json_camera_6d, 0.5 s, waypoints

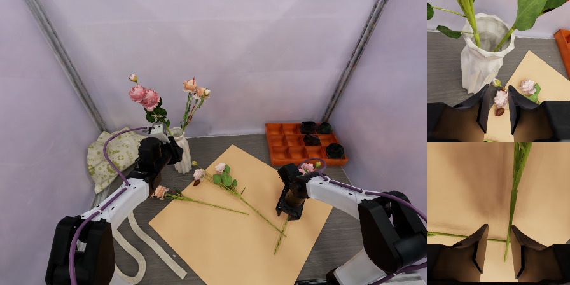R 278 284 817, 8 54 84, 88 36 -32, 34. L -144 29 825, 22 -47 85, 93 -15 -33, 26. Camera 831, -3 -68 -73
{"right": {"position": [0.278, 0.284, 0.817], "rotation": [0.474, -0.761, 0.442, 0.877, 0.363, -0.316], "gripper": 0.034}, "left": {"position": [-0.144, 0.029, 0.825], "rotation": [-0.285, -0.869, -0.405, 0.933, -0.154, -0.326], "gripper": 0.026}}

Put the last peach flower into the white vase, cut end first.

{"right": {"position": [0.285, 0.295, 0.815], "rotation": [0.478, -0.749, 0.459, 0.871, 0.339, -0.355], "gripper": 0.033}, "left": {"position": [-0.124, 0.095, 0.836], "rotation": [-0.518, -0.845, -0.132, 0.855, -0.507, -0.109], "gripper": 0.032}}
